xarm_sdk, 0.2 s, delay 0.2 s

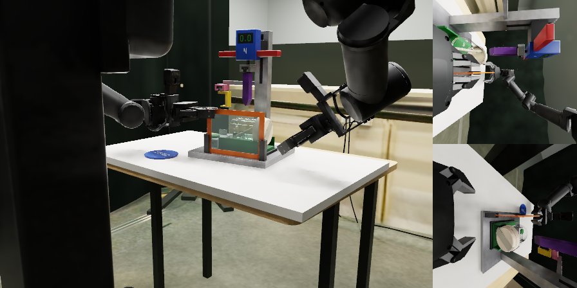R 278 -217 60, -14 78 -61, 98 18 0, 99. L 245 5 137, 18 -98 2, -98 -18 0, 25. Camera -553 -718 276, 73 65 -21, 67 -75 0
right.set_servo_cartesian([277.7, -217.2, 60.5, -179.7, -52.4, 100.0])
right.set_gripper_position(786)
left.set_servo_cartesian([245.4, 5.2, 136.9, 13.1, -88.9, 87.3])
left.set_gripper_position(196)

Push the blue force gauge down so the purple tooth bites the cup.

right.set_gripper_position(782)
left.set_servo_cartesian([235.8, 38.3, 180.1, 15.3, -89.0, 84.3])
left.set_gripper_position(181)
